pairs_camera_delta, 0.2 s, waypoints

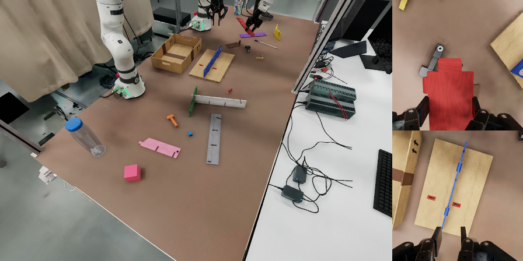R 129 -694 1144, 5 59 81, 99 6 -11, 32. L 432 -813 1442, -33 51 79, -88 15 -46, 64. Camera 858, -2 -59 -81

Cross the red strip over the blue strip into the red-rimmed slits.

R: position x=+30 y=-59 z=+52 rotation rx=-4.9 ry=+6.1 rz=-5.6 grip=+1 | L: position x=-52 y=+29 z=-56 rotation rx=-0.3 ry=-0.8 rz=+9.2 grip=-40
